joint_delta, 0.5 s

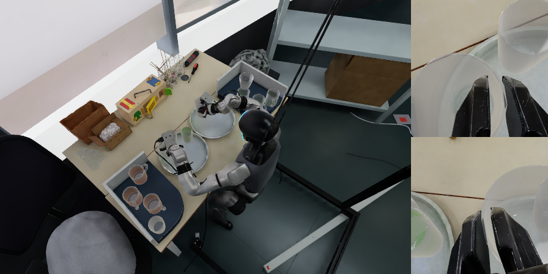R joints -69 -44 31 -6 97 63 -52, 387 -65 171, 79 21 -57, 37 -92 17, 7. L joints -53 59 -17 -2 -67 68 5, 386 178 123, 71 -25 -66, -37 -93 -6, 10. Camera -148 498 1164, 34 -39 -85, -76 -65 0

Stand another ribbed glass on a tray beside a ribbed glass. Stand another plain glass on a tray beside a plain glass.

R459625603674361458581493 L535479467507550433480490
